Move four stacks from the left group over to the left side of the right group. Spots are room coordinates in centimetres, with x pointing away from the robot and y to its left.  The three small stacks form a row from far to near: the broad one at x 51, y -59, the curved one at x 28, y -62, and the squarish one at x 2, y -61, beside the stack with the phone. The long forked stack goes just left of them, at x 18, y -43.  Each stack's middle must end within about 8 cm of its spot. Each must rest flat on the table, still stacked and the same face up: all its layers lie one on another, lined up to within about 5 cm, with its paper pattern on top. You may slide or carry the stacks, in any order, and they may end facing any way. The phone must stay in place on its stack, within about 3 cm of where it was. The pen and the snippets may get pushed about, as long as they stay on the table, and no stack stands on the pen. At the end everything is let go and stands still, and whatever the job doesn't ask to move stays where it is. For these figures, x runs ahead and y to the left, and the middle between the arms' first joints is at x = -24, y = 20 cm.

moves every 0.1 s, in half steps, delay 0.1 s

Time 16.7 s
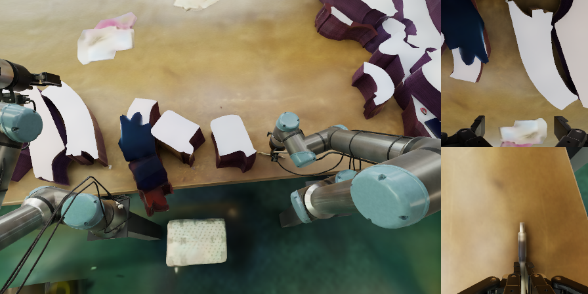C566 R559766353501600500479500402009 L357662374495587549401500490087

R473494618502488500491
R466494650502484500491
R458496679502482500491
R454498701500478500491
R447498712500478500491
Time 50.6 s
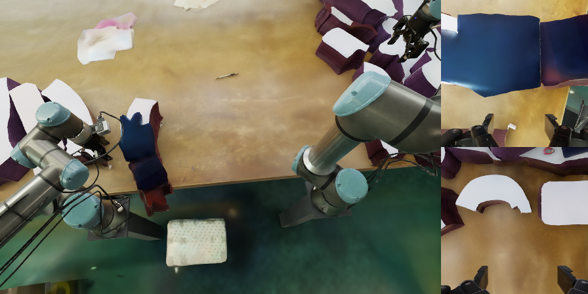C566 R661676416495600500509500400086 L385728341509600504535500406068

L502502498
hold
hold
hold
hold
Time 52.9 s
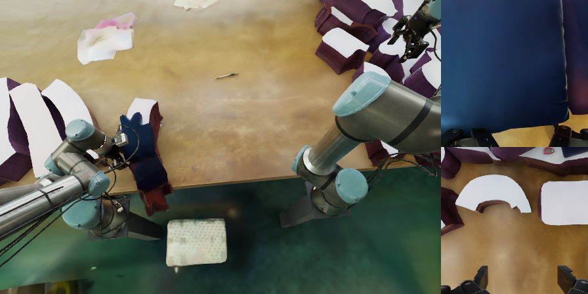C566 R661676416495600500509500400086 L392755344513599504532500405068

L575500537502504496500
L583500540505506490500
L588498544505506484500
L598498547508508479500
L608498550508508473500
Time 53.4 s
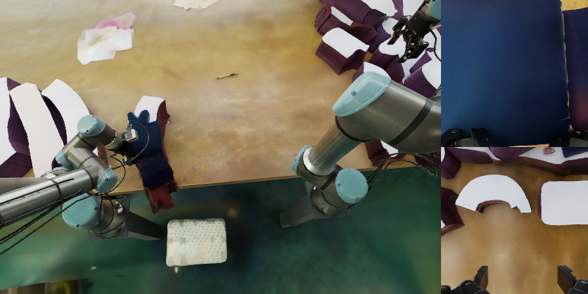C566 R661676416495600500509500400086 L403756349517598505530500405068

L620498553509508469500
L628498556509508467500
L637498559509508467500
L643498559509508469500
L649498560506508476500
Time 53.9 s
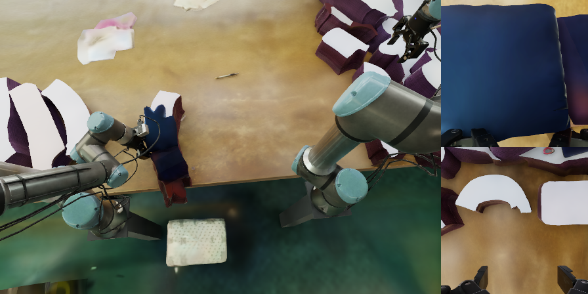C566 R661676416495600500509500400086 L423755358533594509526500404068

L655498560505508484500
L659500559503508492500
L663500559500508496500
L666500557500506498500
L668500555500506500500
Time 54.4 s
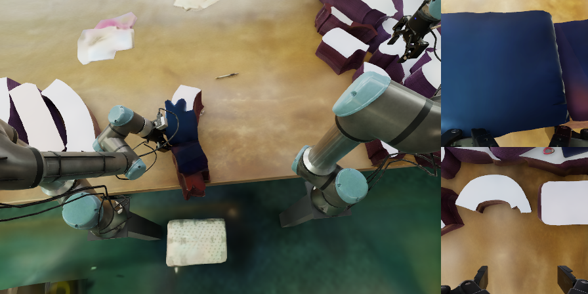C566 R661676416495600500509500400086 L446755367540591509522500403068

L668500553
L668502549500506500500
L668502547
L668502547500506496500
L667502545503504492500
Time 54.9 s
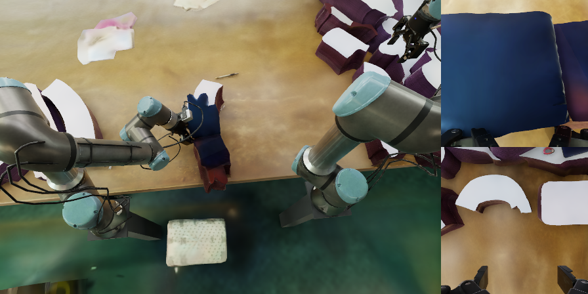C566 R661676416495600500509500400086 L468755374540591508520500402068

L665502543503504486500
L665500541504502482500
L665500541504502480500
L665500539504502478500
L665500537504502476500
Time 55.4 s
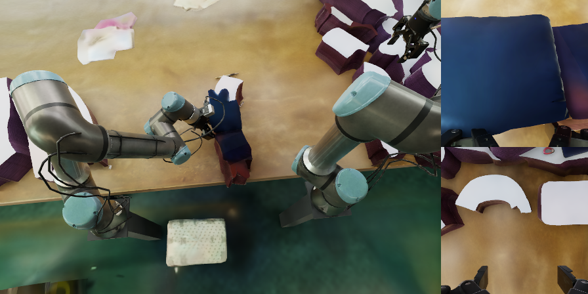C566 R661676416495600500509500400086 L493755380546588509518500402068

L665500537504502476500
L666500535504502476500
L666500535504500476500
L666500533504500476500
L666500531504500476500
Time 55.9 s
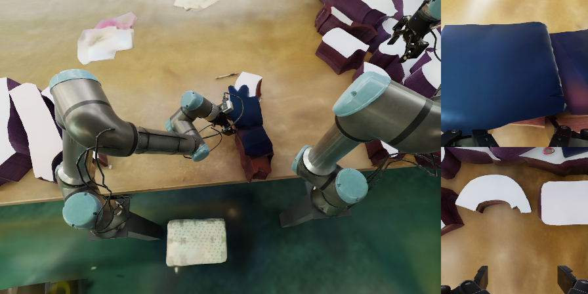C566 R661676416495600500509500400086 L517755386557582510518500402068

L666500531504500476500
L666500531504498476500
L664500531504498476500
L664500529504498476500
L664500529506496476500
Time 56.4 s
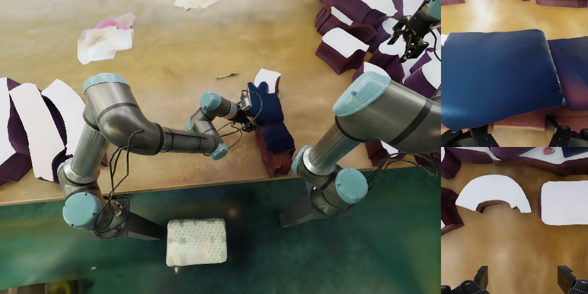C566 R661676416495600500509500400086 L544755391567573512518500402068

L664500529506496476500
L664500527506496476500
L664502527504496476500
L664502527504496476500
L664502527504494476500
